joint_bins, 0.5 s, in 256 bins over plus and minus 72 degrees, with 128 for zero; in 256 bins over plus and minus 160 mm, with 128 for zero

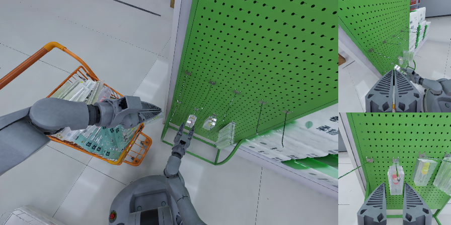R joints -44 5 -10 -48 9 20 -40, 616 -309 545, 79 -52 -33, -54 -84 1, 66. L joints -19 46 64 -107 -46 42 -37, 577 -94 926, 24 -76 -61, -97 -15 -20, 1. Base. Camera 342 -63 1431, 40 -13 -91, -15 -99 8

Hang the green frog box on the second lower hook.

98 128 118 82 126 110 118 150 130 128 128 130 127 125 126 0 128 128 128
